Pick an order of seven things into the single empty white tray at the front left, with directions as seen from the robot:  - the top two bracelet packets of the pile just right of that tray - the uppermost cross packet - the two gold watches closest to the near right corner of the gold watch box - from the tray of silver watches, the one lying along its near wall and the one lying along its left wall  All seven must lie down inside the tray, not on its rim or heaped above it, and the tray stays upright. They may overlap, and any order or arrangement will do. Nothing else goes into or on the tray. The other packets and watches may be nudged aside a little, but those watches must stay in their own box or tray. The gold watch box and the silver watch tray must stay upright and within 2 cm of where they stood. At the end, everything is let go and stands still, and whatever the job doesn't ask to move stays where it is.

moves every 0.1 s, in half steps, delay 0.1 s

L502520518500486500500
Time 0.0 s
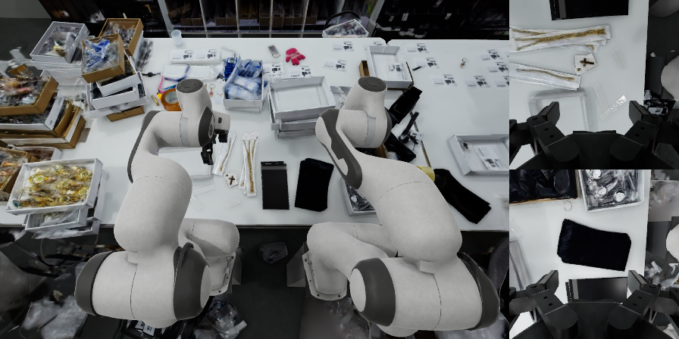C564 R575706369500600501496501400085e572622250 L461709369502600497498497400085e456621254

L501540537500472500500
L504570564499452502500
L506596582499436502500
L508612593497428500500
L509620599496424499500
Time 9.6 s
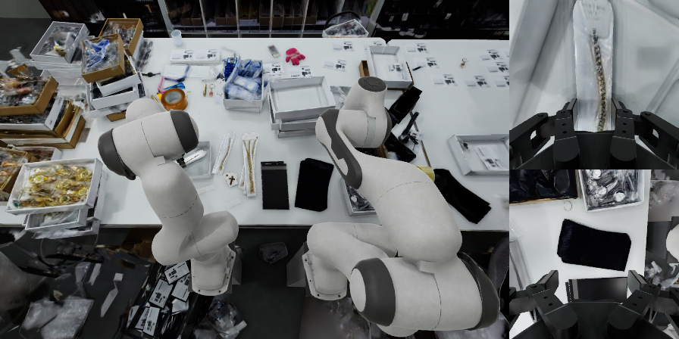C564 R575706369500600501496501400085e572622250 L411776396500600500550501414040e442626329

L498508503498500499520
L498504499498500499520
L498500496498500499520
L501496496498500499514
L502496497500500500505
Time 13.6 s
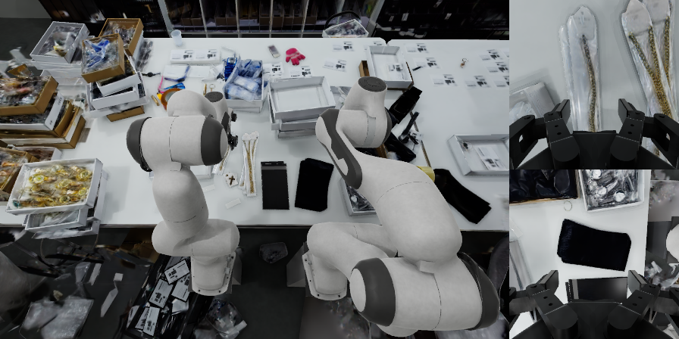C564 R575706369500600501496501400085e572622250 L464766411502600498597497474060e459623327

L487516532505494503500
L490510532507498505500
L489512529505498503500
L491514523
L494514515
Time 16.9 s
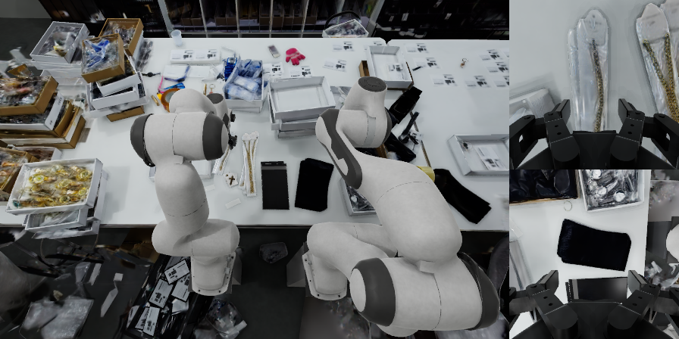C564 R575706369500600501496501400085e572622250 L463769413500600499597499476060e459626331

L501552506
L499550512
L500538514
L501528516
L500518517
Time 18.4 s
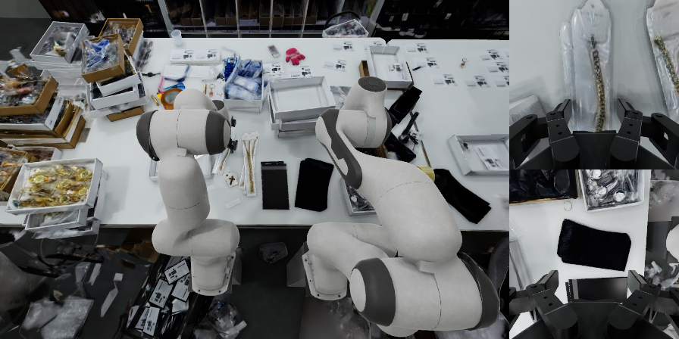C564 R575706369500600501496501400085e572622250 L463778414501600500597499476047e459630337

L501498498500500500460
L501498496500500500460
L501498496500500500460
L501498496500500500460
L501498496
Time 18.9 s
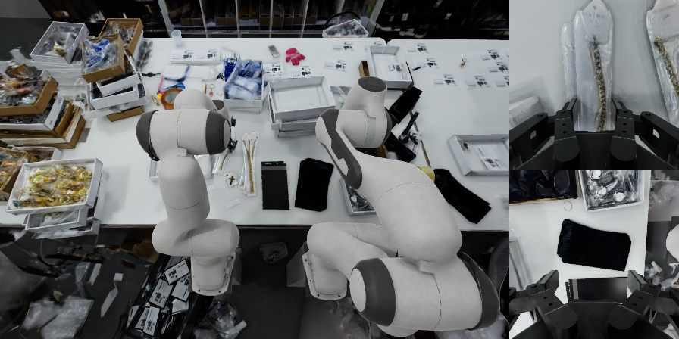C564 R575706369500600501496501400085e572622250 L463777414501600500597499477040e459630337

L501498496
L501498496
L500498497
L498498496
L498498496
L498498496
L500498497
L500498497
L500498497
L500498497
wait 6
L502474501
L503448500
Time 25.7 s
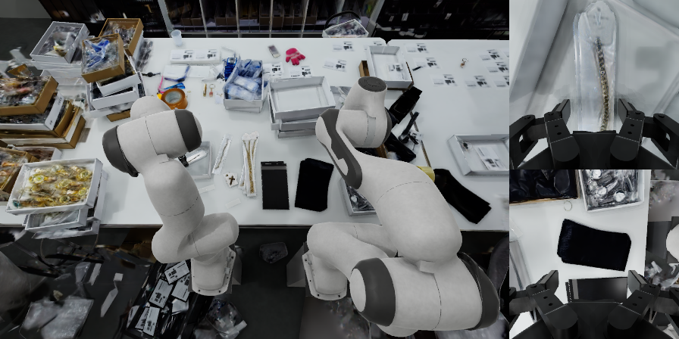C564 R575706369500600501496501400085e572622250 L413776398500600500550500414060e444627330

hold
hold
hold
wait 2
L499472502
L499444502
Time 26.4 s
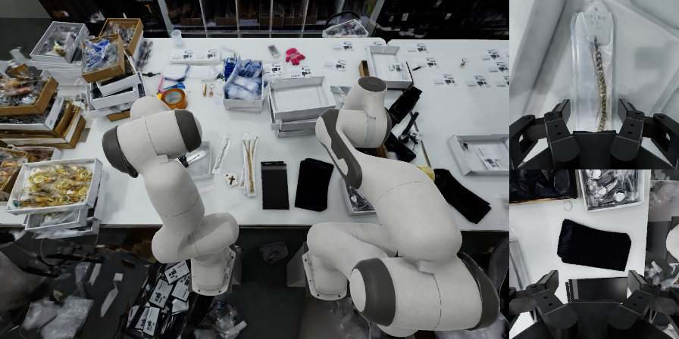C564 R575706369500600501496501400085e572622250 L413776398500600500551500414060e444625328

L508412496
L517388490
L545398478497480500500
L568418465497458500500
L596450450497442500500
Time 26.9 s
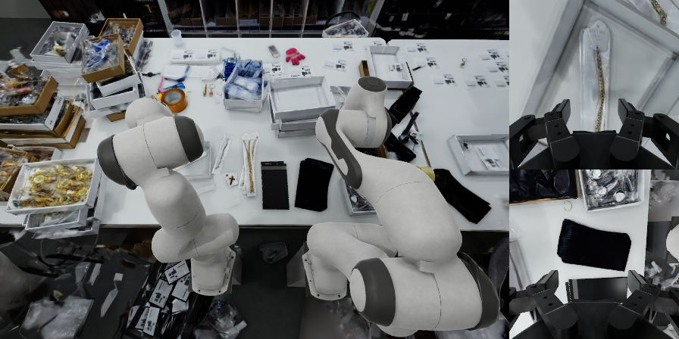C564 R575706369500600501496501400085e572622250 L417760398501600501558501418060e448620318

L613476440497432500500
L621490435496428499500
L624496438496426502500
L622494441498426503500
L621492445499424504500
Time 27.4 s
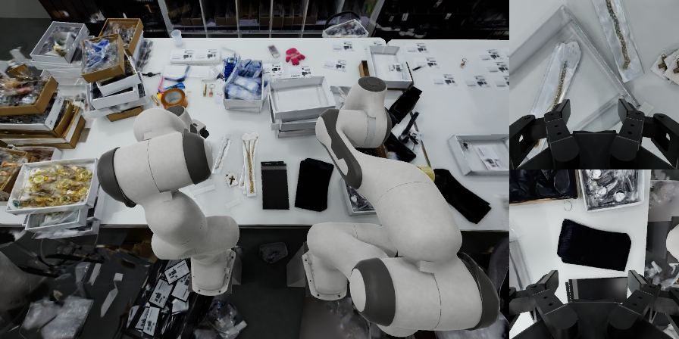C564 R575706369500600501496501400085e572622250 L436758388502600499585498447060e454616306

L619490449502424504500
L618490450502424504500
L618492450505424503500
L619492451505422503500
L605510458504422501500
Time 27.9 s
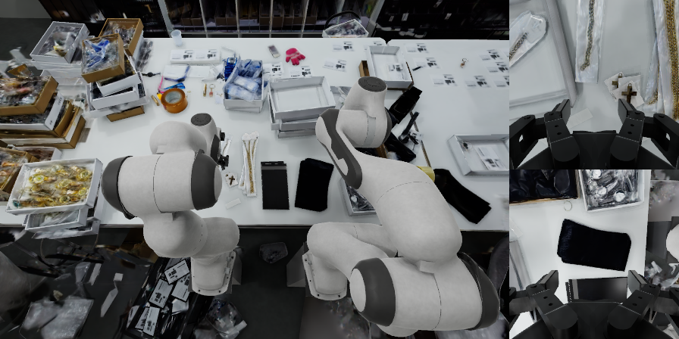C564 R575706369500600501496501400085e572622250 L458757378500600498600500492060e459614297

L590526465504422501500
L558546480504430501500
L536558491503440500500
L519548501501460498500
L510536507501476498500
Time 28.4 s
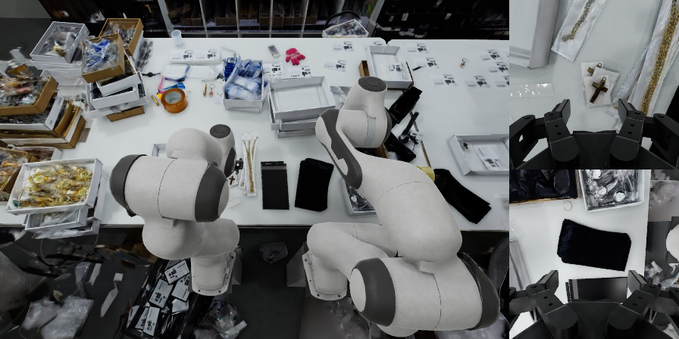C564 R575706369500600501496501400085e572622250 L472762371499600500594501534060e463614295

L505522513501488498500
L504512515501494498500
L507506515
L507504515
L507504515
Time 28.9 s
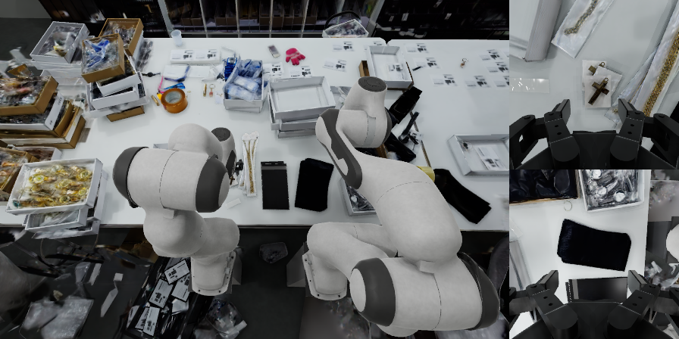C564 R575706369500600501496501400085e572622250 L472765371500600500591500541060e462615299

L506504512
L504504508
L503502507
hold
hold
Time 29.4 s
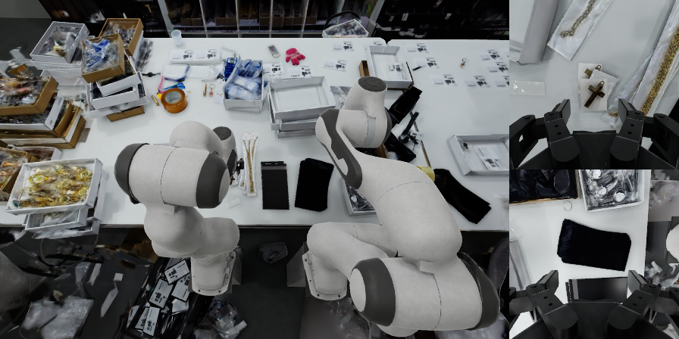C564 R575706369500600501496501400085e572622250 L473766373500600500591500542060e462615301

hold
hold
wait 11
R524518490498498499460 L498518496
R548536480497496500460 L496536495
R586560465496494499461 L496550495
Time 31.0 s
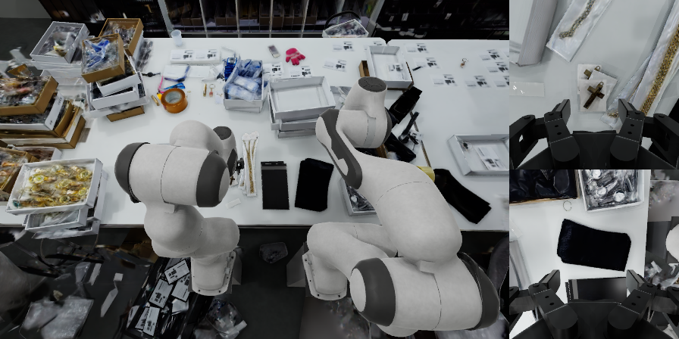C564 R576707368500600500496500400072e571622250 L472766373500600500591500541060e462615304

R613578457494492498470 L499560494
R628590453494490498480 L502560497
R629594451494488498489 L503554500
R628596453494488498500 L502538501
R627596454494488498500 L501526506
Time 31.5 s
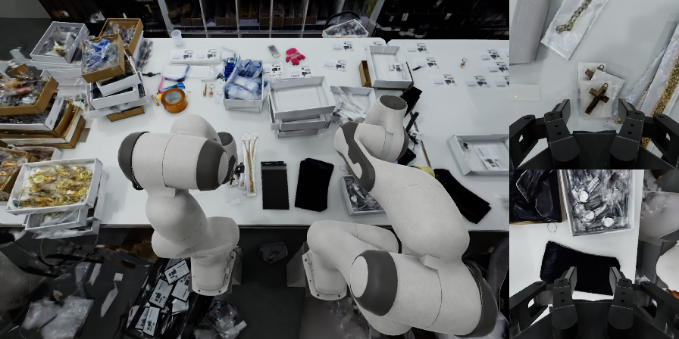C564 R596720360500600495500495400042e571621251 L472773371499600500591501540060e461617311

R627596454494488498500 L501516508
R629596455491486499500 L500510510
R620602457491486499500 L502510511
R615610458490486498500 L500510510
R593614465490488498500 L501510508
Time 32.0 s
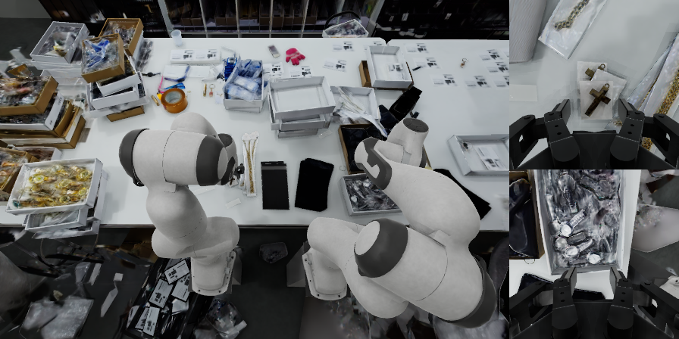C564 R618736351500600491506491401042e573618261 L472775371500600500591500541060e460618314

R572618470490488498500 L501508506
R548612477490490498500 L502506504
R531606483492490497500
R522576489494492498500 L503500500500500500460
R517548493497494498500 L501498498502500501460
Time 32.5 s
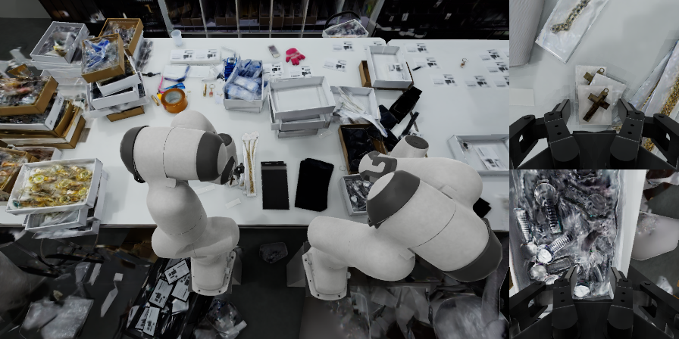C564 R627756345501599486511486402042e580614279 L472776372500600500591500542056e460619316

R516522499 L501496498502502501460
R515508503 L501496498502502501460
R515502503 L501498496500500500460
R515502503 L501498496500500500460
R513502502 L501498496500500500460
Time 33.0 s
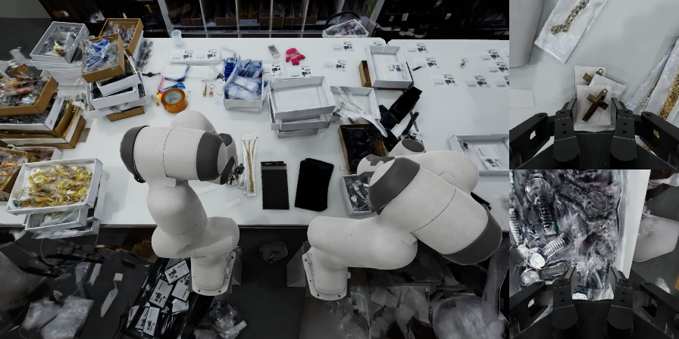C564 R628759345502599486513486402042e582614285 L472776373500600500591500541041e460619316

R509502501 L501498496
R507502500 L501498496
R503502500 L500498497
L498498496
L498498496
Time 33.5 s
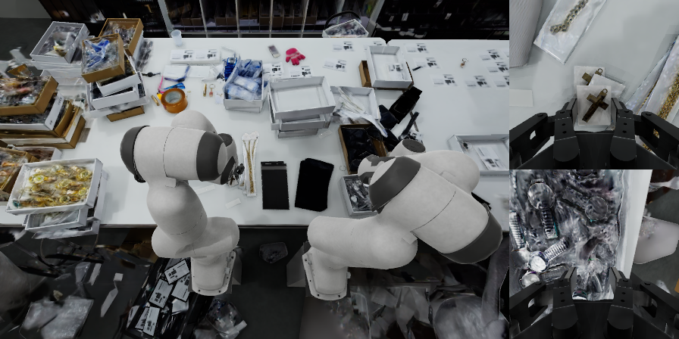C564 R629759345502599486513486402042e582614285 L472776373500600500591500541041e460619316

L498498496
L498498496
hold
hold
hold
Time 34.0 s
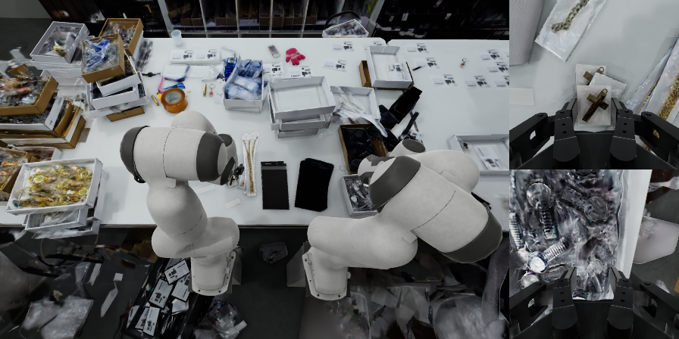C564 R629759345502599486513486402042e582614285 L472776372500600500591500541041e460618316

hold
hold
hold
hold
hold
R497520500 L502470501
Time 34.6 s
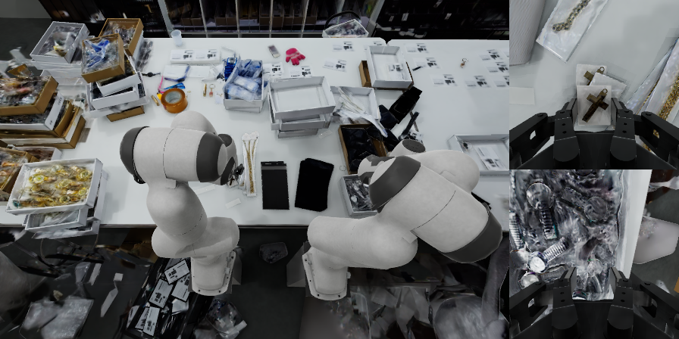C564 R629759345502599486513486402042e582614287 L472776372500600500591500541041e460618313

R497542500 L502440501
R496558495 L497404500
R495570489 L490376498
R495564487 L453382508500516503490
R496554488 L422398521500532503490
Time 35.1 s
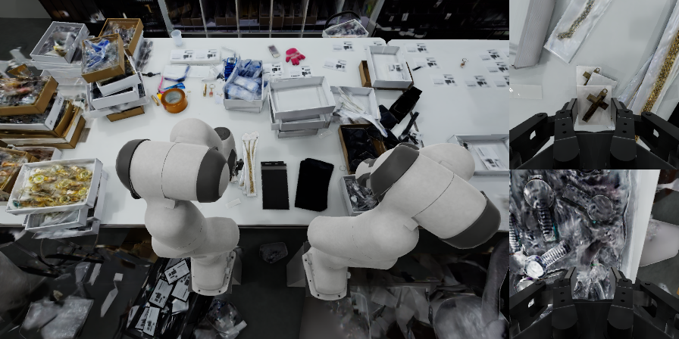C564 R630765345504599487514486402042e584615292 L472765374501600500591499541041e462615303

R496536492 L385436532499544502490
R495520497 L362468541496550502490
R496510499 L348490550493554503490
R494504501 L344502557492558504490
R496504502 L343508564492560504490
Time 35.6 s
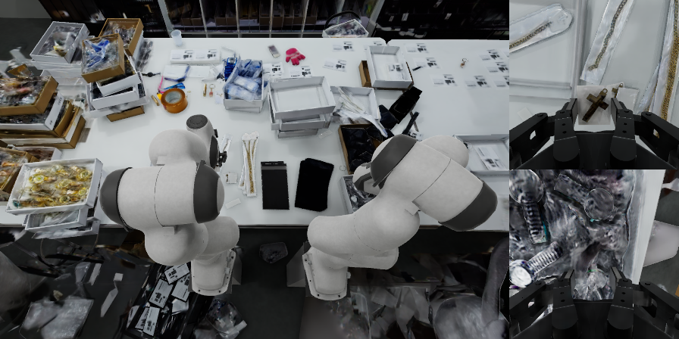C564 R630770344504599485514485402042e586616299 L452753380502600504599498514041e460614292

R494504501 L344514567489560505490
R496504499 L341516567489560505490
R496504499 L341518567489560505490
R496502499499500502460 L356540560489562505490
R494502501499500502460 L371562552489562505490
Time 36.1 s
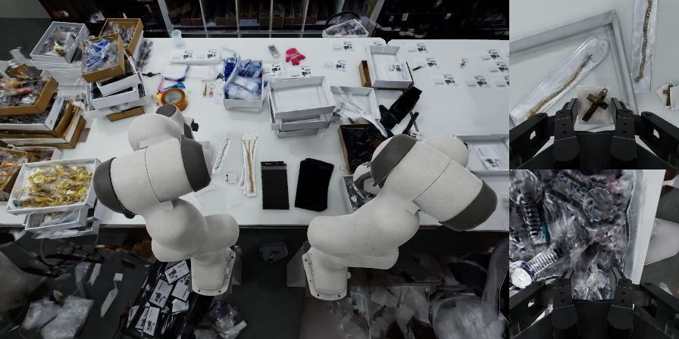C564 R630771344503599486513486402040e587616299 L426752391501600505597500477041e453615303

R497500500500500500461 L412594536488558504490
R497500500498500499466 L443616526489552502490
R498500499498500499466 L467614519492540501490
R498500499498500499466 L480604515494530501490
L484584516497516500490
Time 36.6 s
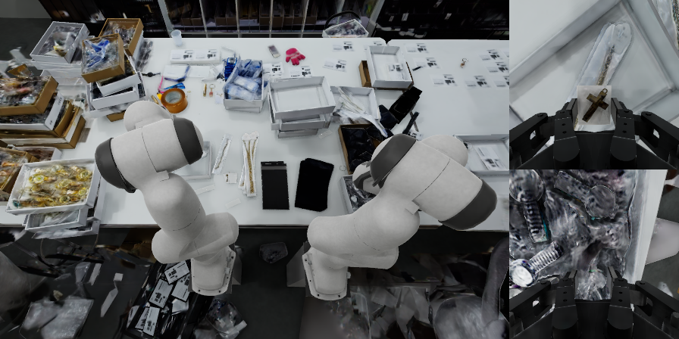C564 R629771344502599486513486402034e586616300 L414765395500600501584500446041e447620319

L484566516497508500490
L485546514
L485530514
L486522512
L486516512
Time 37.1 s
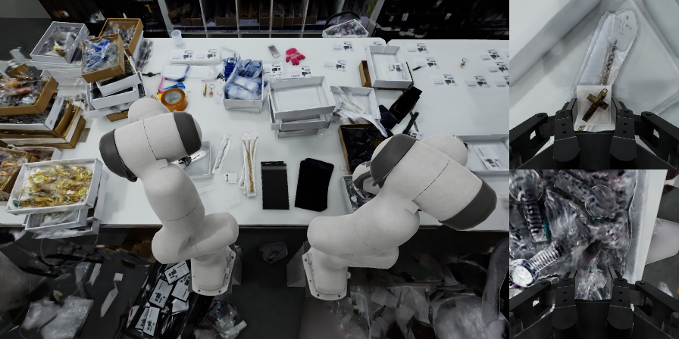C564 R629771344502599486513486402034e586616300 L414773395500600500581500442041e444624326

L488516511
L489518509
L490518508498500499515
L492514504500500500515
L495508504500500500515
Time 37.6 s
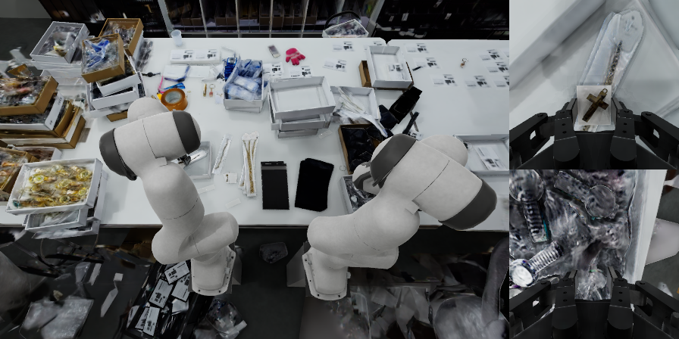C564 R629771344503599486513485402034e586616300 L413774396500600500581500442044e443625328

L499502502500500500509
hold
L501496498
L501496498
L500496497
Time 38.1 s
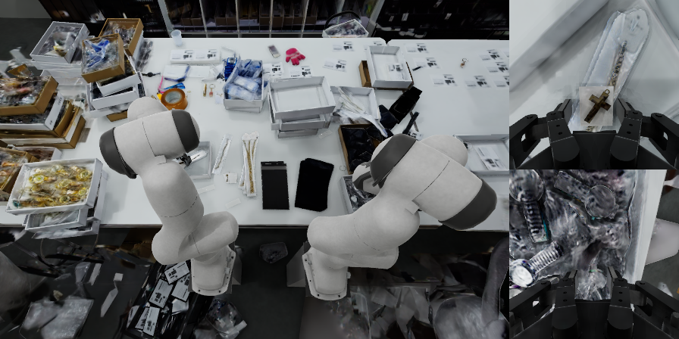C564 R629771344503599485513485402034e586616300 L412775397501600500581500442056e442626329

L500496497
L500496497
L500496497
L500496497
L500496497
L500496497
L500496497
L501496496
L502498497
L501498496
L502500494
L502500494
L502500494
L502500494
L502500497
hold
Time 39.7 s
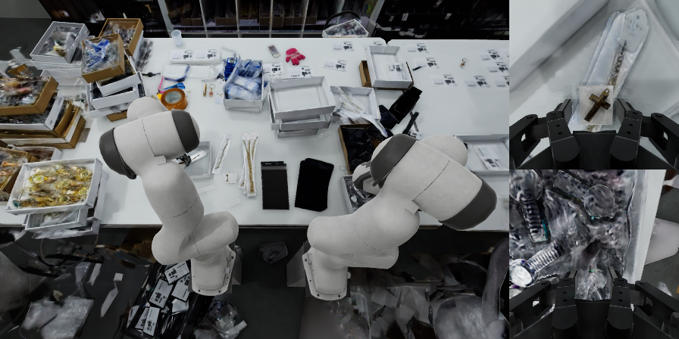C564 R629771344503599485513485402034e586616299 L412775397501600500581500442056e443626328

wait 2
R500480503 L500470500
R501458506 L500440500
R501428513 L498404499
R503400527506500499490 L497378498
R498376535508500499490 L483368483502506501489
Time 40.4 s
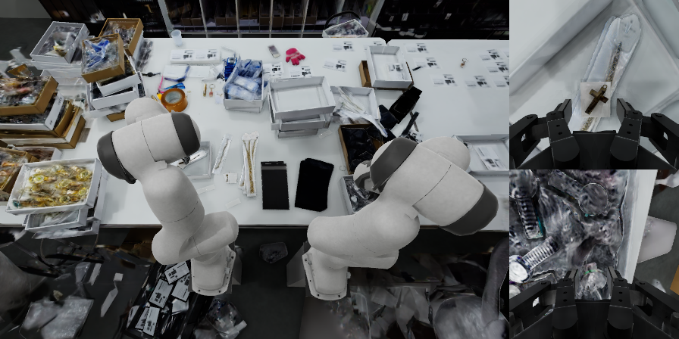C564 R628766343502598481514481403034e584615293 L412766397501600499581499441056e445622321

R491362540509500497490 L468368468502510501489
R460372555511500498490 L442386443502522501492
R429390567511498498490 L420402422500530500500
R395422581512496501490 L405418409500536500500
R368448591510496502490 L397428404500538500500
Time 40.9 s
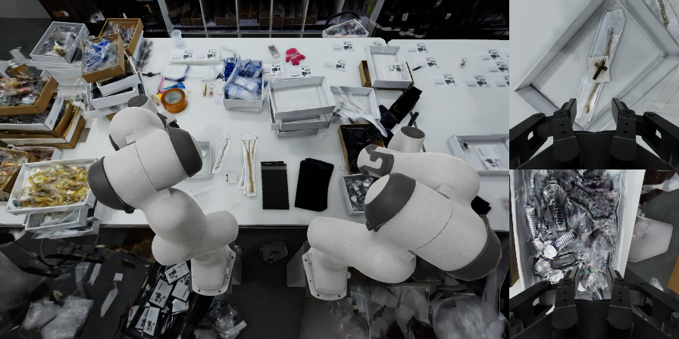C564 R623746351504599483514483403034e578614277 L401744388500600500572499431045e449616304

R358466596509496504490 L397432406500540500500
R355476596508498506490 L399432410500540500500
R356478592508498506490 L401430414500540500500
R357480590507498507490 L399428418502540501500
R355484586505498506490 L394428421502540501500
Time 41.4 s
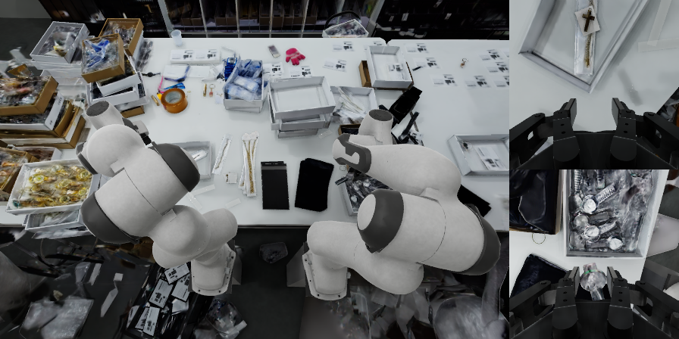C564 R597742366505599487518487402034e576614276 L381732370501600500553499415045e450614291

R351488581505498506490 L388428422502542501500
R347492573505498506490 L383438423499542502500
R343494568505498506490 L378446423499542502500
R338498561504498508490 L379462428497540500500
R336500557504498508490 L380474434497538500500
